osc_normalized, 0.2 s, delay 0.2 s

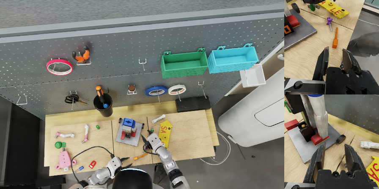R 296 -19 103, 68 60 -42, 65 -76 -2, 37. L 151 54 76, 48 -76 -44, -85 -53 -3, 28. Camera 75 -10 1257, 36 2 -93, 8 -100 1

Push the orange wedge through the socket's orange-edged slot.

[0.000, 0.000, 0.000, 0.000, 0.000, 0.000, 0.12, 0.003, 0.002, 0.002, -0.004, 0.001, 0.021, 0.34]
